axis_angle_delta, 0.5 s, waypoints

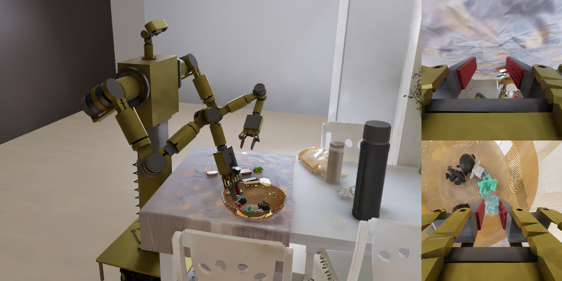R 531 -299 83, 35 -11 -93, -19 -98 5, 23. L 412 310 64, -3 -77 -64, 100 -5 1, 52. Camera 939 -1744 871, -32 88 -34, 94 34 0

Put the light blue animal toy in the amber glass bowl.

right position: 0.3 -0.2 -1.0; rotation: -0.73 -0.23 0.64 0.2; gripper: 0.0
left position: 0.0 0.0 0.0; rotation: 0.79 0.33 0.51 0.7; gripper: 5.1
